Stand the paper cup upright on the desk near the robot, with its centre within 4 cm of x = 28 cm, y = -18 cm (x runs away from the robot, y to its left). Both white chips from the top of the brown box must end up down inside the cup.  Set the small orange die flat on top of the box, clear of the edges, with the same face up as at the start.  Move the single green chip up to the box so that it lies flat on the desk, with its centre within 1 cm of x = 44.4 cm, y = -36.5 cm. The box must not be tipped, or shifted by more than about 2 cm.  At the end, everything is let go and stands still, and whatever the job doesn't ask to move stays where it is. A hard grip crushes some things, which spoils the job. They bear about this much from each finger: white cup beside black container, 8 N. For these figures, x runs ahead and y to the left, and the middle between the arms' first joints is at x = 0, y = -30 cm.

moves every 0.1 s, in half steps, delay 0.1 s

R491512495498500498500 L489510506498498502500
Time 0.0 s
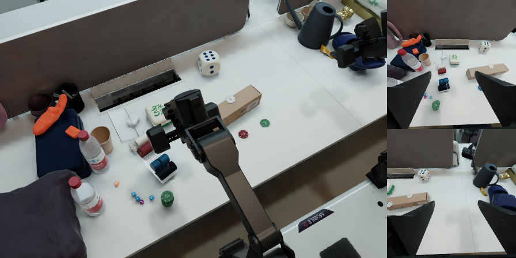C557 R620668434464564568588500547086 L486666363464563569588499547087

R483524493495498497500 L478520512496496503500
R459554485489496494494 L452546528493490507500
R443576477483494493494 L432564540491486510500
R428598469478494489492 L415582549490484512500
R423604466478494487500 L407588552488482512500
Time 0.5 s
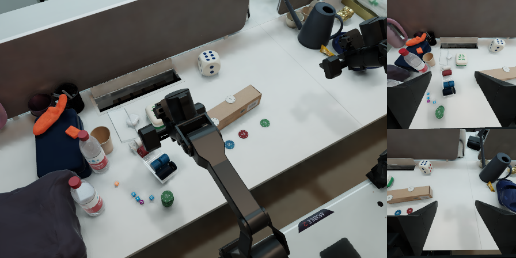C557 R611680430466572560587500550077 L476677370456564563585506553086

R417608465478492487492 L404592554486480512500
R417608465478492487500 L403590553486480511500
R417608465477492486492 L404588554487480510500
R417608465477492486500 L404586554487480510500
R417608465479492485492 L411582551487482510500
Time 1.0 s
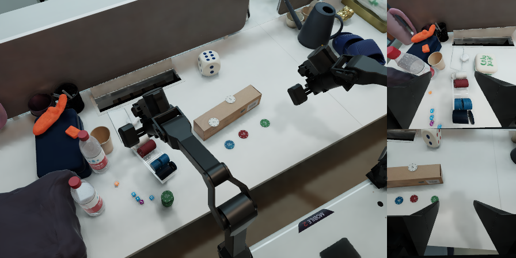C557 R591707421472586543583500556066 L452700383441566546574521564086

R419608465479492485500 L418574546487482508500
R426598468480492487493 L442552532491488506500
R431586473482494489500 L463532520495492505500
R450558482489496492500 L484510511
R467538487493496495500 L495502505
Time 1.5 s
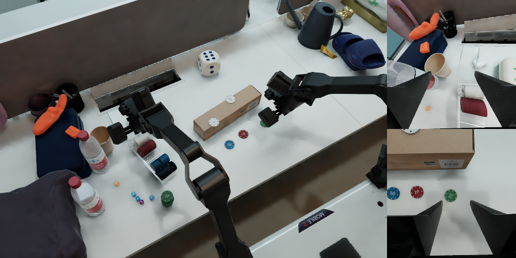C557 R573732413481595526580500560056 L437715391433566534565531569086

R485516494
R493506497
hold
hold
hold
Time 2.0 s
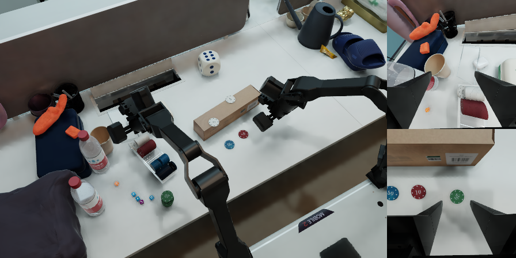C557 R570735411482595524579500561056 L437715392432565534565531570086

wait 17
R499512506 L489504506
R498520511 L477508510500498500500
R500536512 L458520525500494498500
R500544514 L441528534500492498500
R499538508 L450536531500494500500
R498526502 L465542520
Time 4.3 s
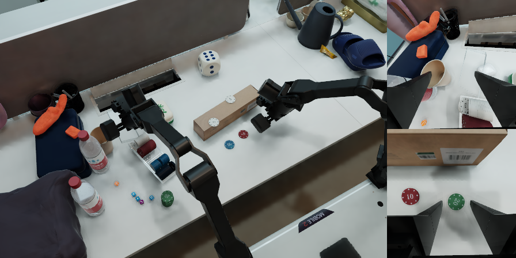C557 R570742414482595524579500561056 L428720397431566531562531572086

R500512498500500500474 L482536515
R502504500500500500474 L490528512
R502502500498500498486 L495514505502498500460
L498504502502498500460
R496486501500500500495 L500502500500500500460
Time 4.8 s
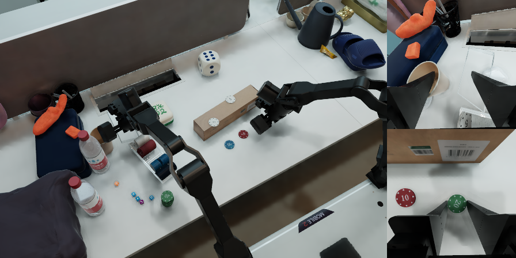C557 R570744414482595524579500561035 L424727399431566530561531573062

R492472503500500500495 L498500500500500500460
R461474523500500500505 L500502500500500500478
R433486537 L500502500500500500491
R437494537
R454496528
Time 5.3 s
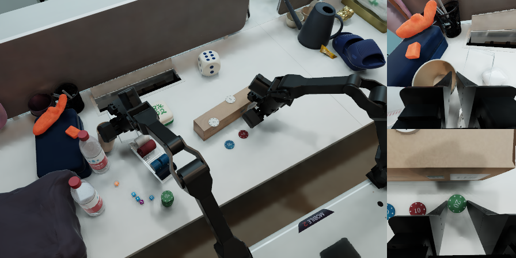C557 R561740419482595524579500561035 L424727399431565530561531573005

R478500514
R492500503
R502504498
L500502500
L500490500
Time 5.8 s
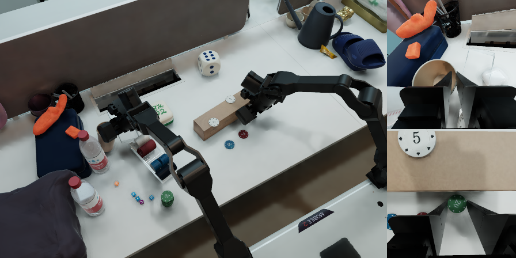C557 R556740422482595524579500561035 L424727399431565530561531573005

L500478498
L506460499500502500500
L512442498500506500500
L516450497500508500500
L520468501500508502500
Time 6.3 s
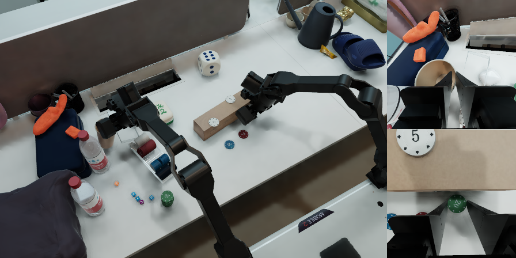C557 R557740422482596524579500561035 L426719399432566532563531571002

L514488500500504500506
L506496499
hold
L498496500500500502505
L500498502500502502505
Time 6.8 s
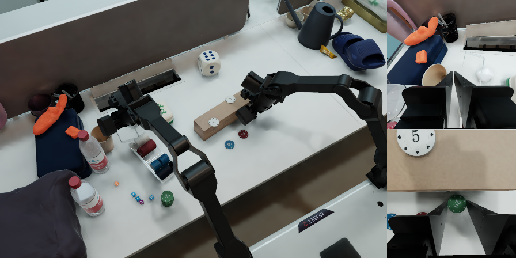C557 R557740422482596524579500561035 L428717399433566534565531570002

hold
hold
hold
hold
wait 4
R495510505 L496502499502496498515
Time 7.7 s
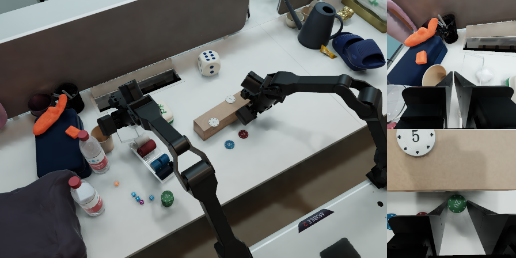C557 R557740422482596524579500561035 L428716399433565534565531569002

R491518508 L494504499504494497515
R493520507 L492506499504494497521
R496516503 L492510499502494498512
R498508500500500502517 L492508501502494498524
R500504498500500500517 L490508500504494497512
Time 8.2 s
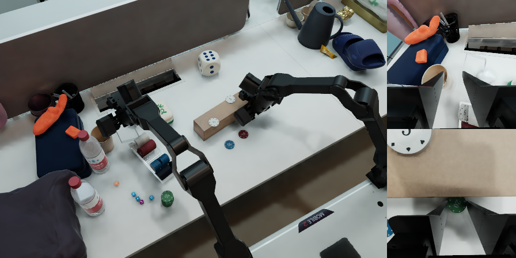C557 R555744423482595524579500561038 L426717399432566533563529572037

R503488495500500500511 L492508499504494497524
R505474491 L489510498504494497512
R514444489503498504500 L490522502502496498514
R523420490507496505500 L491532506
R531414517524484520500 L493536505
